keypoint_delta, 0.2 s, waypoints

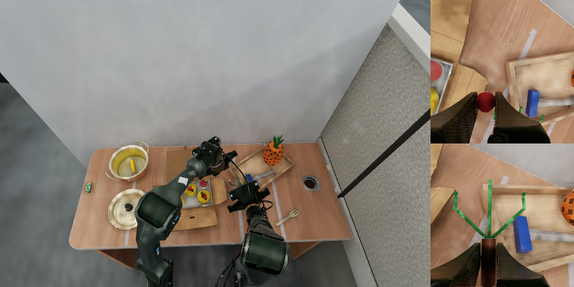R 119 941 405, -11 63 77, 90 -26 35, 14. L 21 876 470, 17 95 25, 84 -27 47, 18. Camera 1001, 0 83 56, 100 0 0

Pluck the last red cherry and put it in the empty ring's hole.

R500500500504499501496502498 L469514485493506488499501494
